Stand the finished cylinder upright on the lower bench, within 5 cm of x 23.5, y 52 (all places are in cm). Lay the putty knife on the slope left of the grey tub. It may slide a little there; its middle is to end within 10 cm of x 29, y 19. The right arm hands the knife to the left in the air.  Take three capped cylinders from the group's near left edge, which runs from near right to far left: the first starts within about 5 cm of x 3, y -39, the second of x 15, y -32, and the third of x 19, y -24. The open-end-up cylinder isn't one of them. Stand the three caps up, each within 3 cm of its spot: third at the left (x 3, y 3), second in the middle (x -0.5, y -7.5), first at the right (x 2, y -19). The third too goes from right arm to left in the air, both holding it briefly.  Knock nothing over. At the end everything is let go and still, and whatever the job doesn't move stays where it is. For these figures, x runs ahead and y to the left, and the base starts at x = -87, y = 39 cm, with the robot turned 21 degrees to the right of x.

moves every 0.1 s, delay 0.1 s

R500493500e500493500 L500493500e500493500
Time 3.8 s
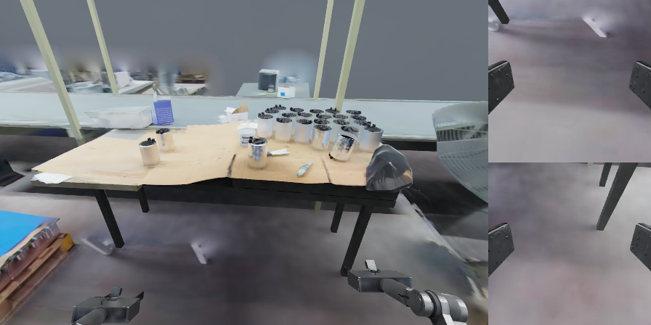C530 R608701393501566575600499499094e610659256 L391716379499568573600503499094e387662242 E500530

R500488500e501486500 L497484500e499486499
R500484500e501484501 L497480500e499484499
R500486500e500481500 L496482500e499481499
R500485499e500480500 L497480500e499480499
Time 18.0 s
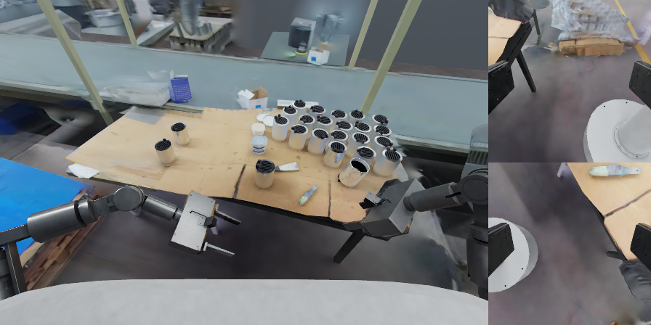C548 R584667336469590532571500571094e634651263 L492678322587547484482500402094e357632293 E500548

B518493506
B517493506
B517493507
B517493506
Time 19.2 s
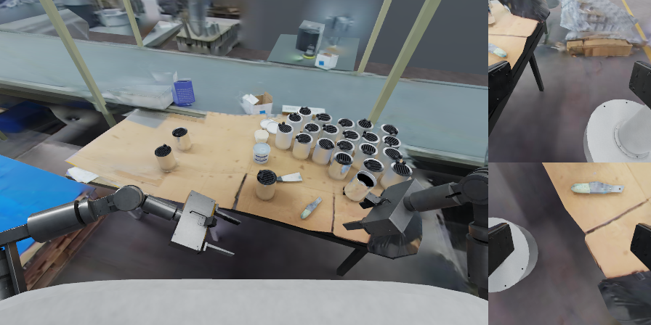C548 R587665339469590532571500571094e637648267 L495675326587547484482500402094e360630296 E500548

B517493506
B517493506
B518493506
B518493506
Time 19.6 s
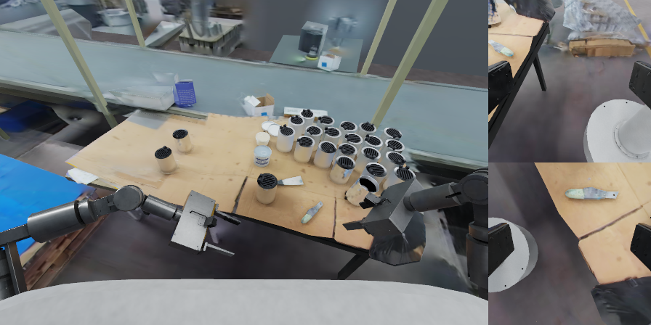C549 R584665337469590532571500570094e634648264 L492675324587547483481500402094e357629296 E500548

B518493506
B518493506
B517493506
B517492506
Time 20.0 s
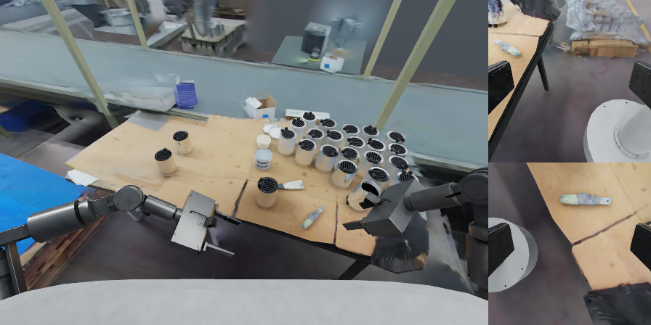C549 R582668334469590532572500569094e631652261 L490679323586547482480500402094e355633295 E500548

B517492507
B518493507
B518493506
B518493506
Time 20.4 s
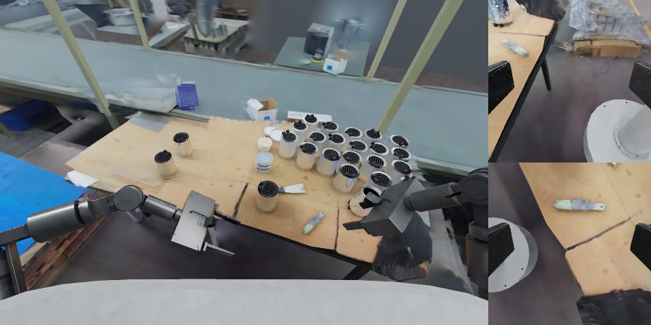C548 R586667337469590532571500570094e636650264 L494677323587547484482500402094e359631294 E500548

B518493506
B518493506
B518493506
B517493506
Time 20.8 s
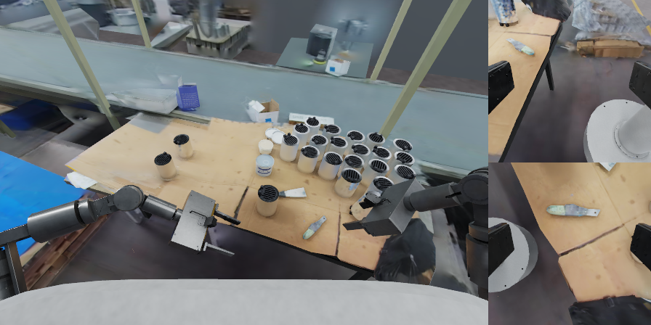C549 R589663341469590532571500570094e639646268 L497673328587547484482500402094e362627299 E500548

B517493506
B517493507
B517493507
B518492506
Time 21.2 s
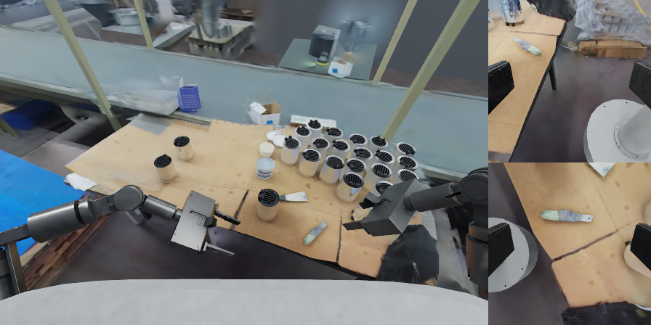C548 R586661345469590532571500571094e636644272 L494671331587547484482500402094e359626302 E500548

B518492506
B518492506
B518493506
B518493506
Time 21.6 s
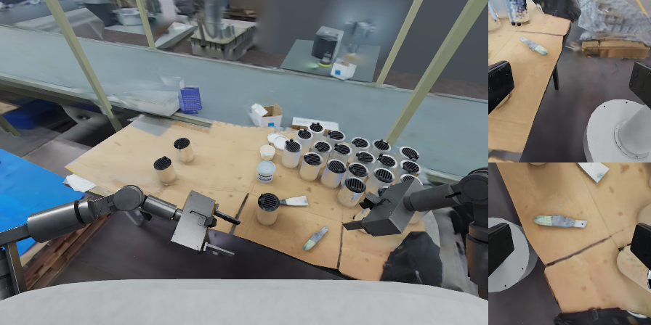C548 R585664339469590532571500570094e635647266 L493674325587547484482500402094e358629297 E500548

B518493506
B517493506
B517493507
B517493507
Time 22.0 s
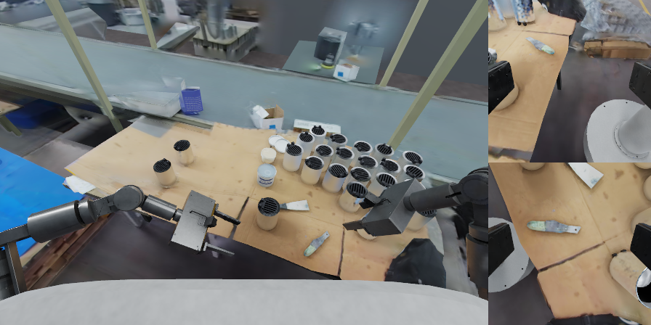C548 R587663341469590532571500571094e637646269 L495673328587547484482500402094e360628299 E500548

B517493506
B518493506
B518493506
B518492506
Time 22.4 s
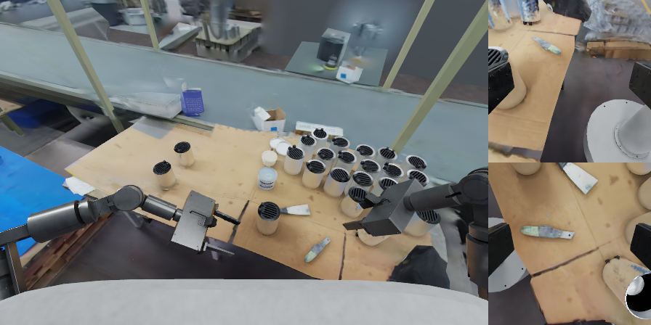C549 R584664341469590531571500571094e635647269 L493674327587547484482500402094e358628298 E500548

B518492506
B518492506
B517493507
B517493506
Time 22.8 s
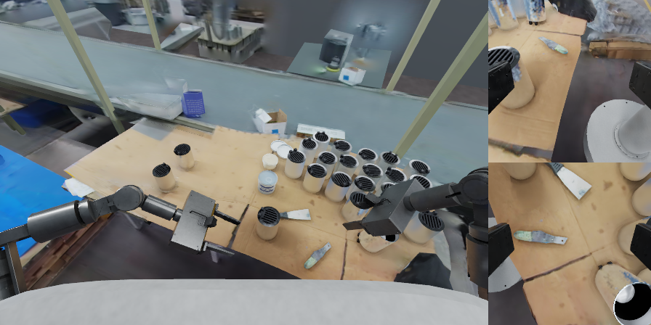C548 R584663340469590531570500571094e634646267 L492673326587547484482500402094e357628296 E500548

B517493506
B518493506
B518493506
B518493507
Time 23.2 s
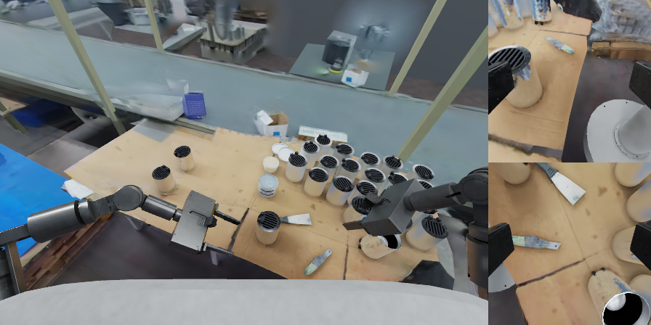C548 R584662342469590532572500570094e633646269 L492673330587547483481500402094e357627302 E500548

B518493507
B517493506
B517492506
B517492506
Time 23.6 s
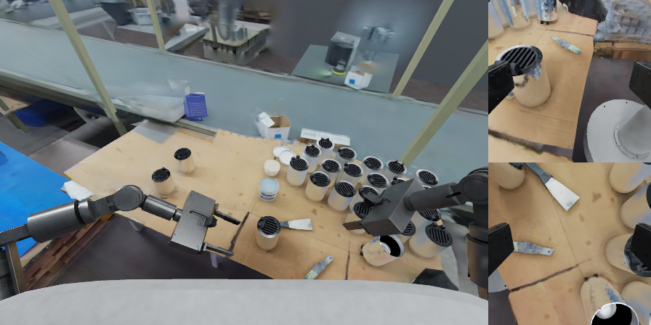C548 R585662338469590532571500570094e635646265 L493673324587547484482500402094e358627295 E500548

B518492506
B518493506
B518493506
B518493506
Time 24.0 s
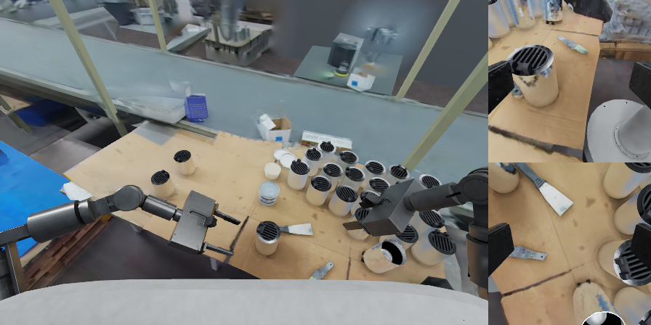C548 R586656343469590532571500570094e635640270 L494667330587547483481500402094e359621302 E500548

B517493506
B517493506
B517493506
B517493506
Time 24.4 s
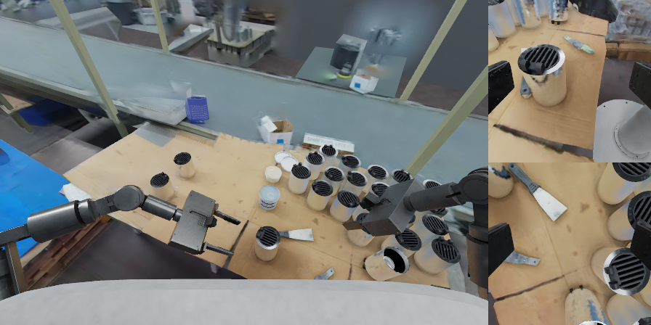C549 R586665337469590531571500571094e636648265 L494675323587547484482500402094e359629294 E500548

B518492507
B518492507
B518492506
B518493506
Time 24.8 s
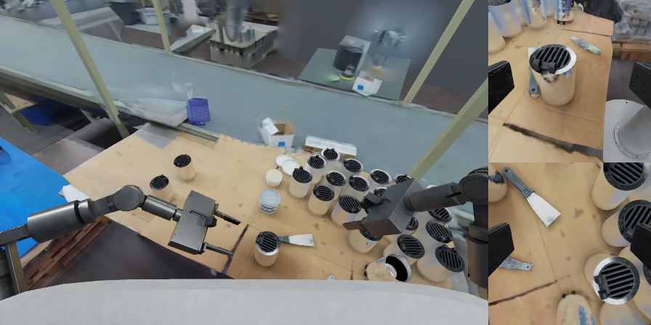C548 R587662338469590531570500571094e638645266 L495672325587547484482500402094e361626294 E500548

B517493506
B517493506
B517493506
B518493506
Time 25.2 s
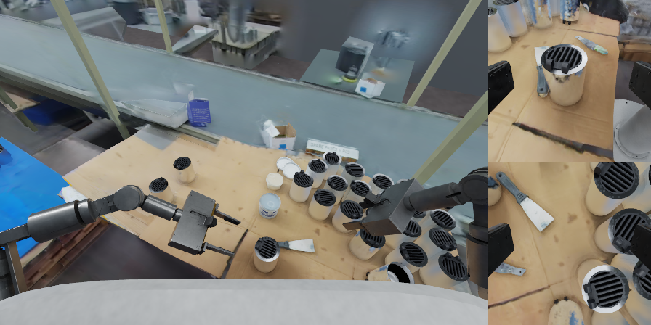C548 R589663340469590531571500571094e639646268 L497673327587547484482500402094e362628297 E500548

B518493506
B518493506
B518493507
B513494505
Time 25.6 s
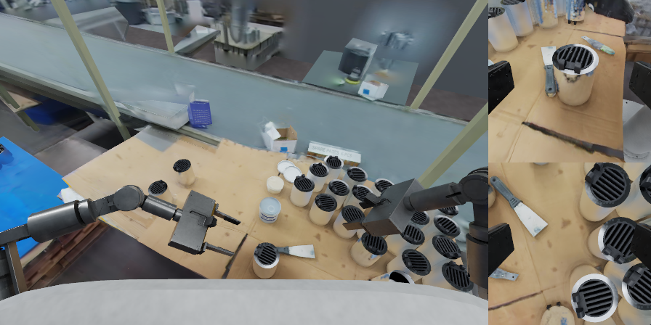C548 R585662339469590532571500571094e635646267 L493673326587547484482500402094e358627296 E500548

B508496503
hold
hold
hold
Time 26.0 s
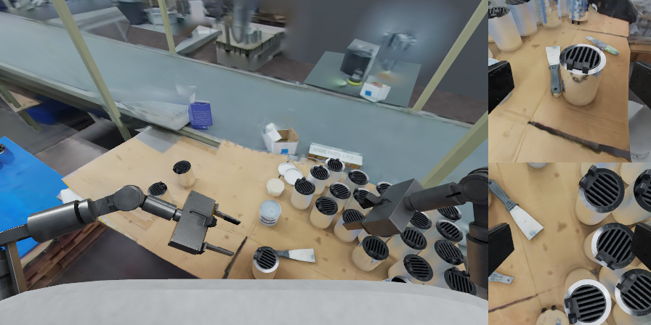C548 R588663341469590532571500571094e638647268 L496674327587547484482500402094e361628297 E500548

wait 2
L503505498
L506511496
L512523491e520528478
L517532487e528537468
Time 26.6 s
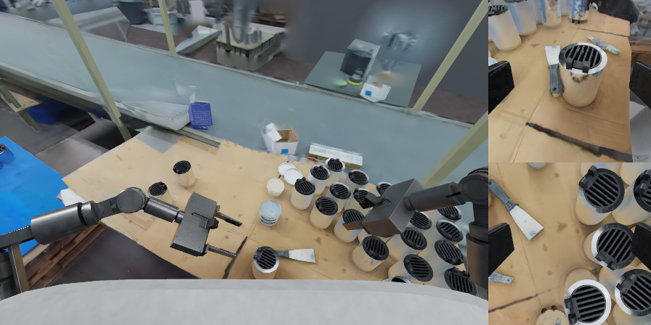C548 R588663341469590532571500571094e638647268 L498677326587547484482500402094e363631296 E500548

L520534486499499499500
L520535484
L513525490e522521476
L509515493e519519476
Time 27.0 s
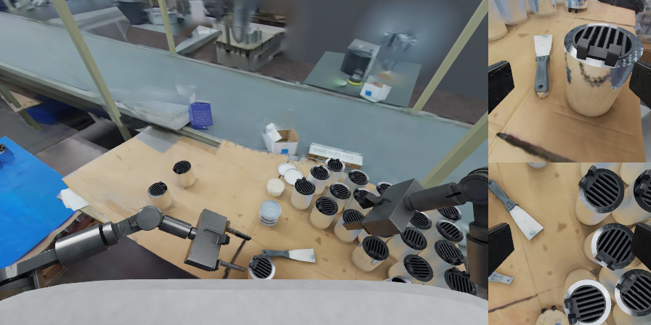C548 R588663341469590532571500571094e638647268 L505691321587547484483499402094e374642286 E500548

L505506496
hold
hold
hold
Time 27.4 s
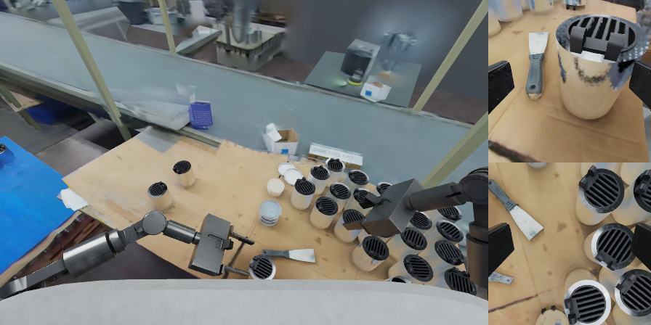C548 R588663341469590532571500571094e638647268 L507694319587546484483499402094e378646281 E500548

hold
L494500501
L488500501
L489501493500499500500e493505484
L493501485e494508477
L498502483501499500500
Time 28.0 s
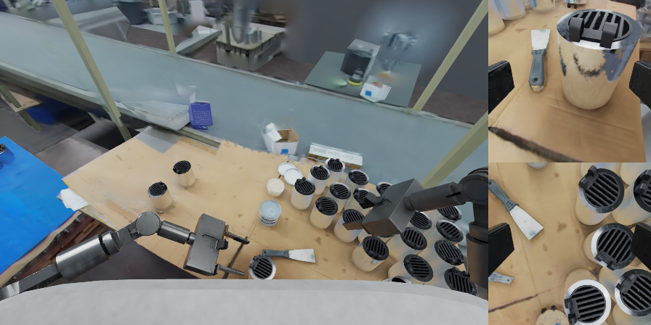C548 R588663341469590532571500571094e638647268 L503694318588546485484500401094e376647278 E500548

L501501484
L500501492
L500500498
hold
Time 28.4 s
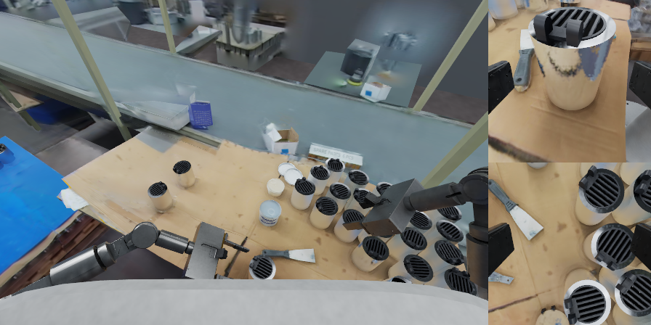C548 R588663341469590532571500571094e638647268 L503695313588546486484500401094e375649272 E500548

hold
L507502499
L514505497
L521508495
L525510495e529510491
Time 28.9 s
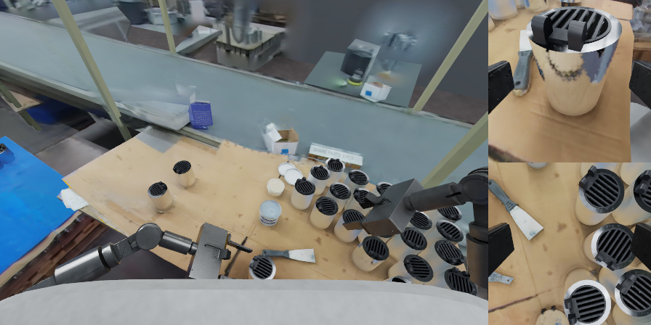C548 R588663341469590532571500571094e638647268 L507696312588546486484501401094e378650272 E500548

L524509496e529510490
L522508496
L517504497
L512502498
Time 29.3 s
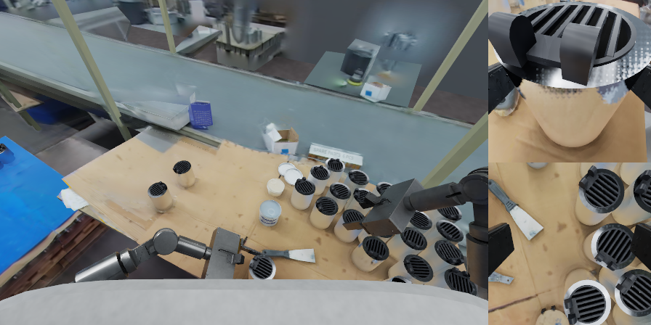C548 R588663341469590532571500571094e638647268 L517700311588546486484500401094e388653270 E500548

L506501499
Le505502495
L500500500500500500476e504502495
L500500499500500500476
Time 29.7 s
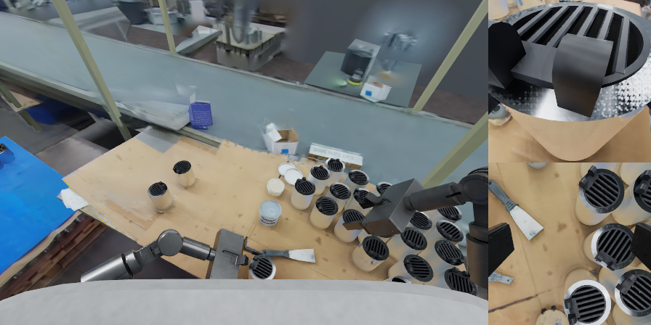C548 R588663341469590532571500571094e638647268 L519701310588546486484500401088e391654269 E500548

L500500500500500500488
L500499500500500500488
L500499500500500500488
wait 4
L500490500500498500490
L500480500500496500490
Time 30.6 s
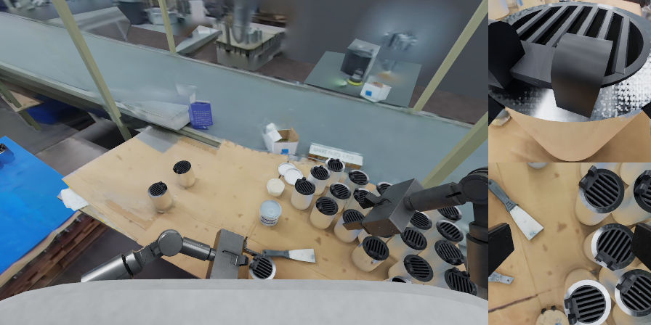C548 R588663341469590532571500571094e638647268 L519700310587547487485500401083e391654268 E500548

L492473504500493500490
L484468508500491500490
L467482515500490500490
L452498522500489500490e470498477
